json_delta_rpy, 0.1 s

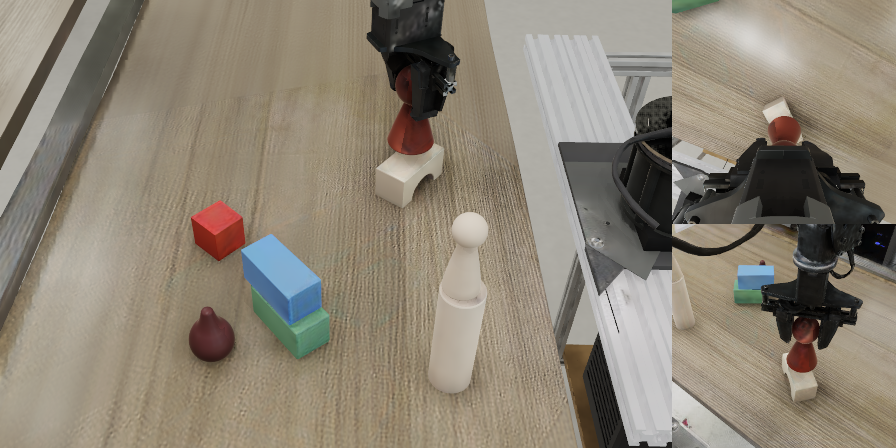R 217 -42 99, 1 0 -100, 43 -90 0, 30. Camera 266 493 460, 2 -72 -69, -100 -2 0

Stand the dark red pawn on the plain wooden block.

{"arm": {"grip": 0.40}}
